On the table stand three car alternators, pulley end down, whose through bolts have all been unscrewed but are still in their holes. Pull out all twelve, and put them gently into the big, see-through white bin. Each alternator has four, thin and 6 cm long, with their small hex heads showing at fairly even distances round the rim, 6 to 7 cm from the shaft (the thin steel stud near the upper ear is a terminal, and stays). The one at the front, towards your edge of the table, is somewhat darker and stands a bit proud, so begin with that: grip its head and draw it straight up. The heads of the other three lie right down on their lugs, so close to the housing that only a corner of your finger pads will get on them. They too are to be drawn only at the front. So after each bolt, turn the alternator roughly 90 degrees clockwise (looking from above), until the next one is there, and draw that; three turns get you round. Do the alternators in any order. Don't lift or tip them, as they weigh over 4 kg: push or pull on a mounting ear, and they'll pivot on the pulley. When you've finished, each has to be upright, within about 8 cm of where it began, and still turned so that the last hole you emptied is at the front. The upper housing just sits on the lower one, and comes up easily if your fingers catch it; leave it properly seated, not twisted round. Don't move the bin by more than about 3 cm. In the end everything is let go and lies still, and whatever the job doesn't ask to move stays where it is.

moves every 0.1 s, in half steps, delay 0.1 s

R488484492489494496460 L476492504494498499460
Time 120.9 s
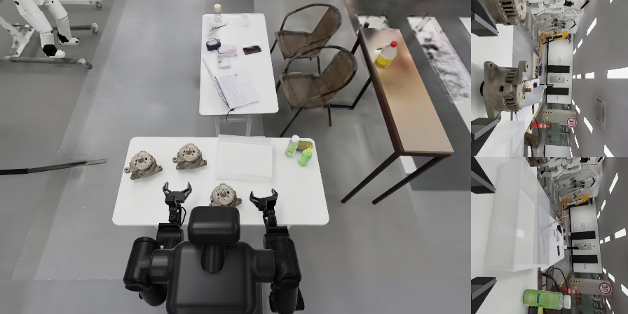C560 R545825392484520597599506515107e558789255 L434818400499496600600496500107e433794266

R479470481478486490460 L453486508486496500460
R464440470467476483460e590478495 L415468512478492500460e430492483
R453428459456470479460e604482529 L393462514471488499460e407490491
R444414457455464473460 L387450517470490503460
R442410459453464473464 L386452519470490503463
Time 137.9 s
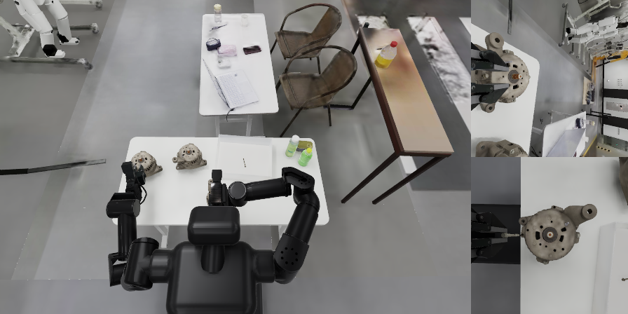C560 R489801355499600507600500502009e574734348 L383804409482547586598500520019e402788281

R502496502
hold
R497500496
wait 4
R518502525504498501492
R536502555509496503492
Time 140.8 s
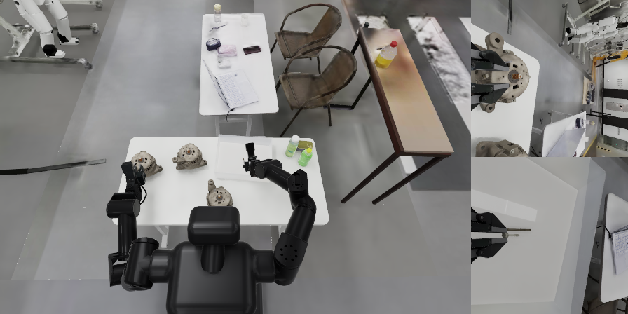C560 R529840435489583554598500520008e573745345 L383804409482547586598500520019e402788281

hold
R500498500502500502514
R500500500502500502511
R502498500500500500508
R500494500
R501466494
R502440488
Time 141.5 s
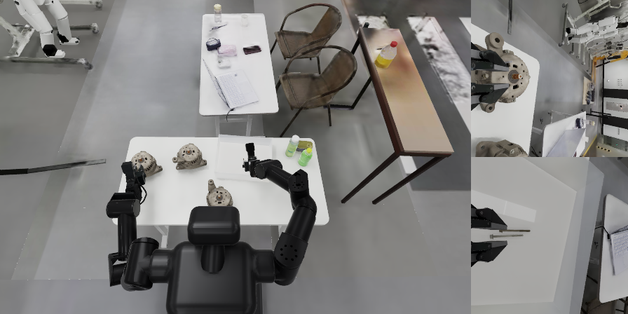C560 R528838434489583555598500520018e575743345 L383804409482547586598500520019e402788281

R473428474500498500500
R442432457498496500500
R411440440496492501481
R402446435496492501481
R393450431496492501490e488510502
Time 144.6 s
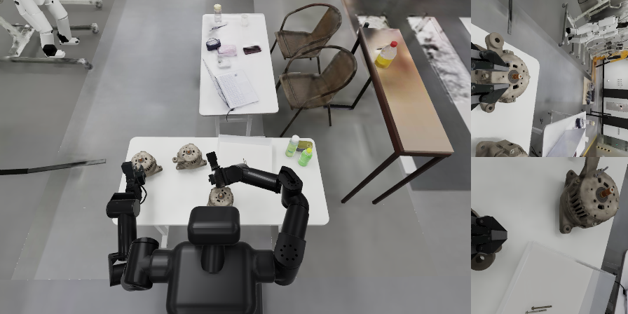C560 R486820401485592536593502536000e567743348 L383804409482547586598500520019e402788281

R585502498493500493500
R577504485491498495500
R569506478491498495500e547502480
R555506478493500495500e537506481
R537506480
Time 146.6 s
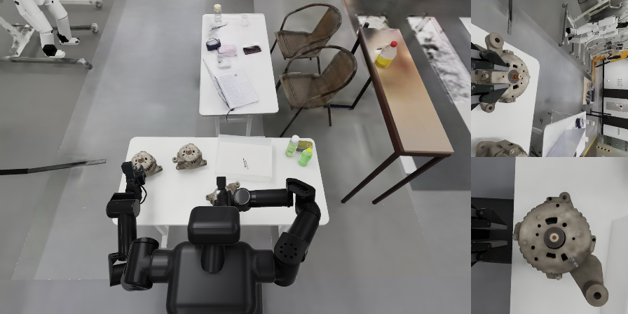C560 R494821355500600507600500506018e579749341 L383804409482547586598500520019e402788281

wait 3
R501508506498508500500
R500514512498514500500
R499520508500510500500
R498522502e492482512
R500518498e493472517
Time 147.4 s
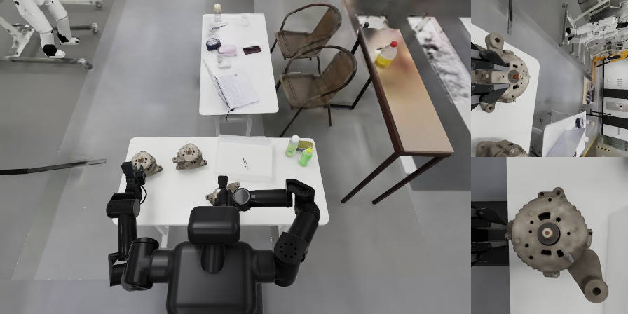C560 R494824356500600507600500499018e578749341 L383804409482547586598500520019e402788281

R503506506
R501502504
hold
R502502500500500500482e497484509
R502502500500500500482e497484509
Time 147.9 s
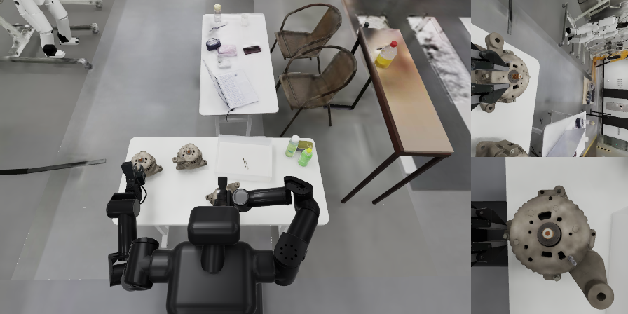C560 R494825357500600507600500499014e577746343 L383804409482547586598500520019e402788281

R500502500500498500489
R500502500500500500491
R500502500500500500491
R500504498500500500491
R500494500
R502484500
R502462500
R500444502e508456511
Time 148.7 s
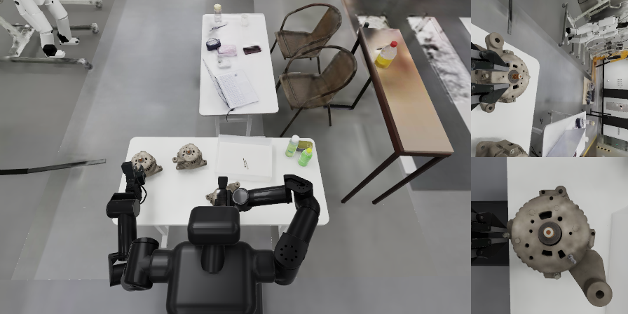C560 R495823356500600507600500500009e577742345 L383804409482547586598500520019e402788281

R499426504e509444515
R499416506
R499416506
R499418506
R499450504e505460505
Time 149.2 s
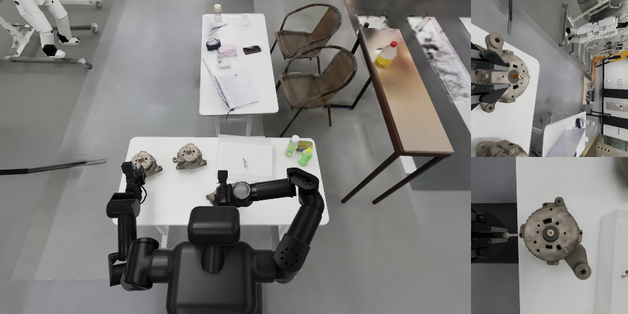C560 R495805356501600506600499500009e579733347 L383804409482547586598500520019e402788281

R499480504e501474504
hold
hold
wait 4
R497488531504498501492
R494474560508496501492
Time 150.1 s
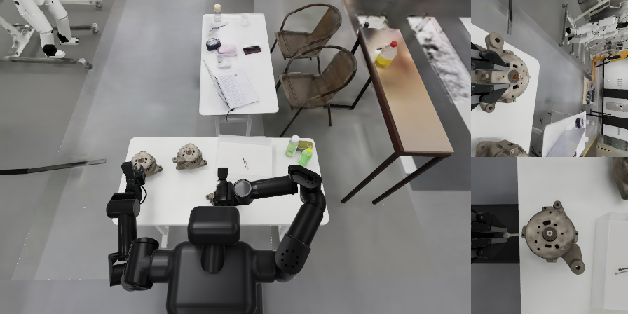C560 R495801358500600508600500501008e579727348 L383804409482547586598500520019e402788281

R493458605514496502492
R491450629517494503492
R510472644521494503492
R526498644521492503492
R552540625518494501492
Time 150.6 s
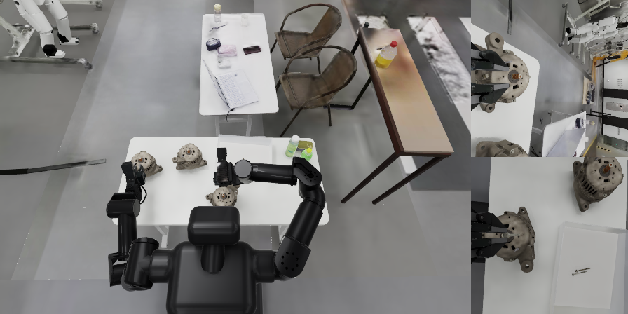C560 R495794385497598521600502508008e577722349 L383804409482547586598500520019e402788281

R563566611518496501492
R575586593514496500492
R576590589514494500492
R578592588514494500492
R577592586514496500492
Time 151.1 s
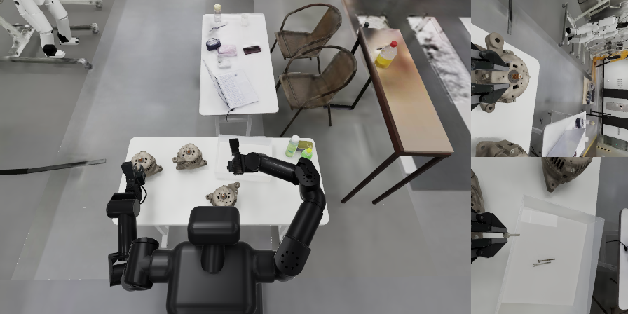C560 R512813415492592538599502516008e577727348 L383804409482547586598500520019e402788281

R573590581512496500492e486552498
R566590576512494500492e476556500
R541588552506498501492
R521584529
R502564510
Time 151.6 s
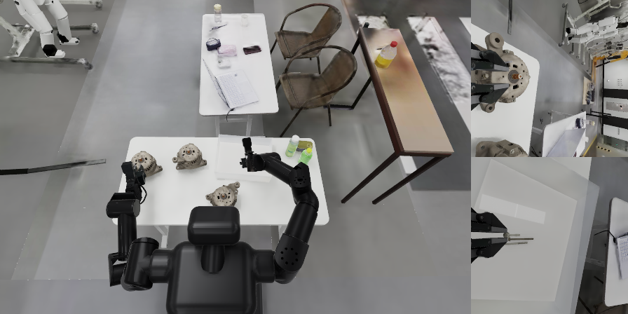C560 R525831432490588546598501520008e573736348 L383804409482547586598500520019e402788281

R500546502
R498524500
R502512498
R500504500
hold
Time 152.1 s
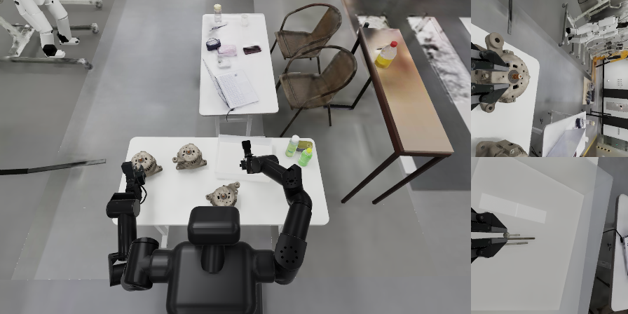C560 R525839433490588546598500520008e568741349 L383804409482547586598500520019e402788281

hold
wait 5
R500500498500500500514
R500498500500500500511
R502494500500500500508
R502492500
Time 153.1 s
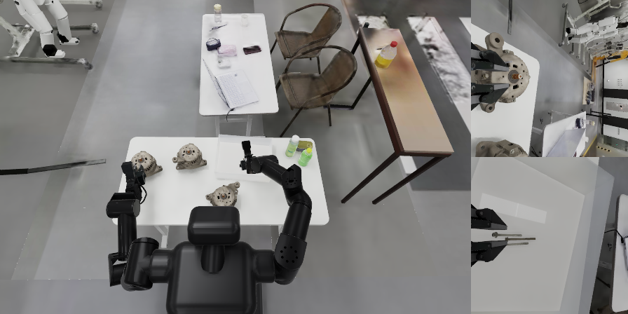C560 R524839432490588546598501520017e568741348 L383804409482547586598500520019e402788281

R501464496
R500438490
R480420467500492500500
R461418440498484500500
R441422415496476501482
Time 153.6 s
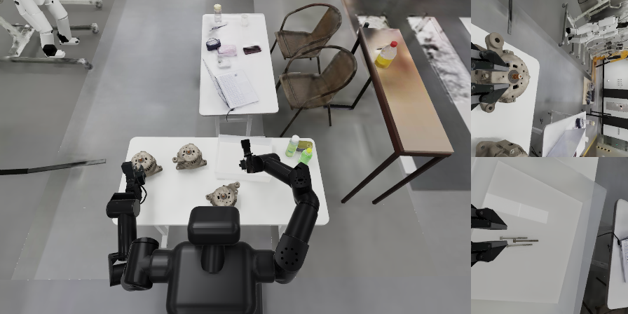C560 R521827424489589543597500525018e576735347 L383804409482547586598500520019e402788281

R438426409496474499482
R438434409496476499490e532486486
R441438417498478500500e524494488
R455456437496484503500
R470470456498488500500
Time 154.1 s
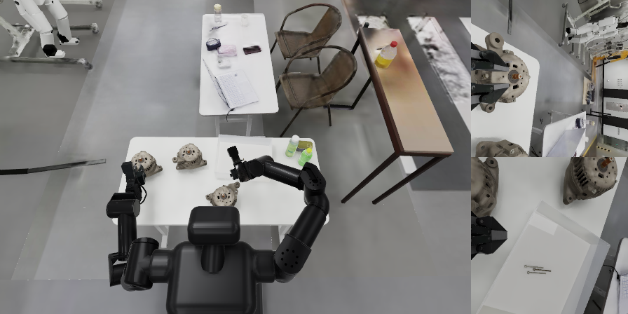C560 R508813404483591537590500543000e583729345 L383804409482547586598500520019e402788281

R487480484
R495490497
R500496502
R500496502
R500496502
R500496502
R500496502
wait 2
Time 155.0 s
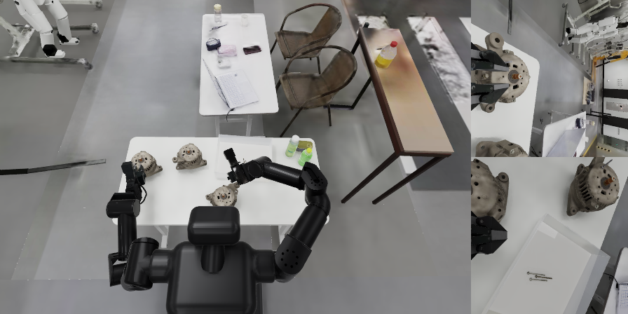C560 R505810400481591536589500546000e584729345 L383804409482547586598500520019e402788281

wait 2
R500524500
R500546498
R502560489
R502558488
R509536482
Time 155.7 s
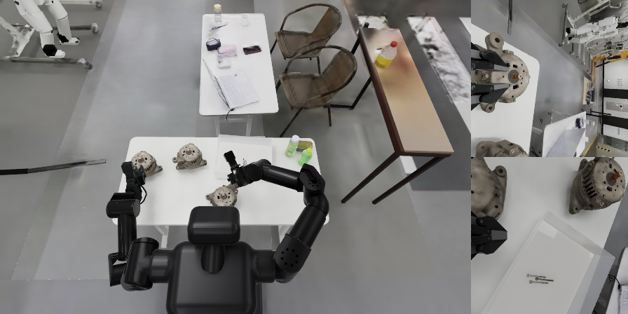C560 R505817400481591537589500546000e584731344 L383804409482547586598500520019e402788281

R516518475496500501500
R529506469494504499500
R542508460491506495500
R544510448489508494500
R544510438487508494500
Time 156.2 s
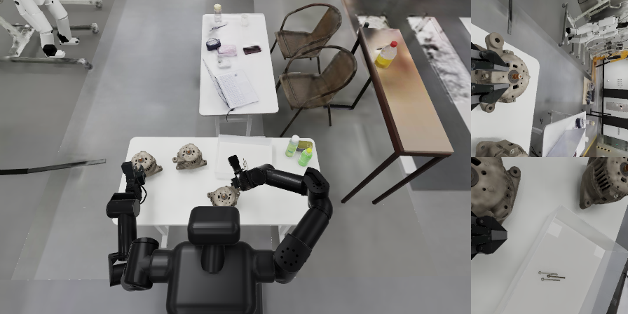C560 R511820394484592535591500543000e588733341 L383804409482547586598500520019e402788281

R537512429487508494500e535516470
R528512424487508494500e531520470
R515512418486508498500
R506510418486508498500
R495508420485506496500
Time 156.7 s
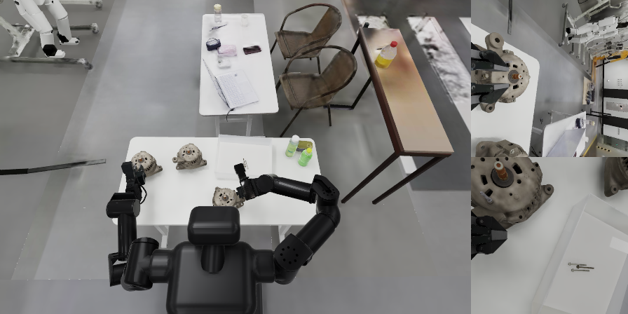C560 R519820379491596527594499534000e596735335 L383804409482547586598500520019e402788281

R486508419486506498500
R478508420486506498500
R476508421486506498500
R475508433488504498500
R476506441490504500500
